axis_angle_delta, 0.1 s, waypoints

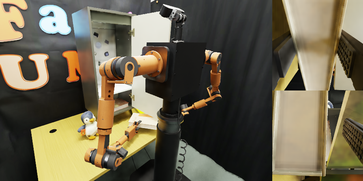R 267 -155 93, 44 90 0, 0 1 100, 64. L 290 -6 86, 32 -95 -3, 1 -3 100, 40. Camera -426 632 739, 72 -60 -34, -64 -77 0

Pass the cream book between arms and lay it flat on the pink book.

right position: -0.5 -1.1 -0.3; rotation: -0.42 0.85 -0.31 1.6; gripper: 6.6
left position: -0.1 0.5 0.8; rotation: -0.99 0.08 0.12 1.4; gripper: 0.0
